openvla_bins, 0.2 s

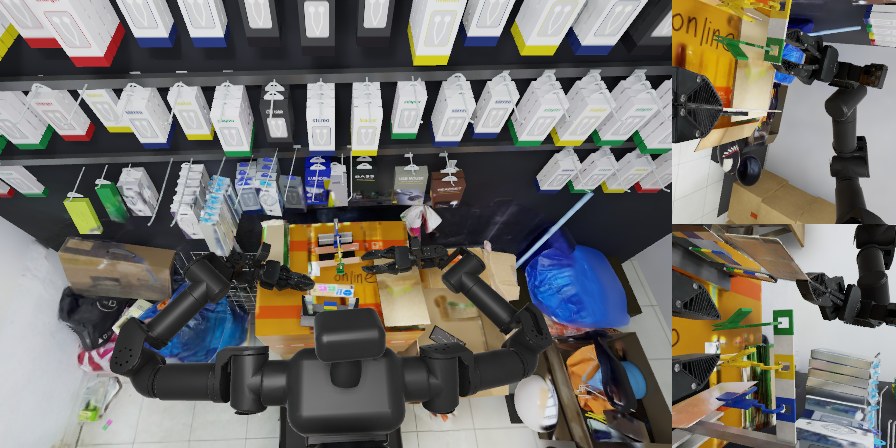R 98 129 1219, -97 13 22, -1 -88 48, 32. L -81 193 1131, 93 28 23, -5 72 -69, 2. Camera 1275, 0 -48 -88

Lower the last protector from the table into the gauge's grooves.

128 128 128 128 128 128 75 128 132 131 128 128 128 0
